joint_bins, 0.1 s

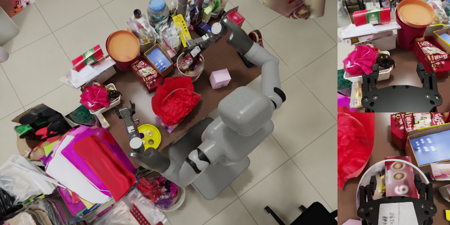R joints 48 47 -39 -85 16 32 76, 482 -147 212, 14 70 -70, 98 -18 1, 70. L joints 5 15 -29 -126 -4 50 -46, 461 315 281, 92 -27 -28, -29 -96 -2, 70. Camera 8 364 1467, 22 -17 -96, -62 -78 0

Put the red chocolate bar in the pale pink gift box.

136 131 114 130 140 124 122 255 128 128 128 128 128 128 128 255
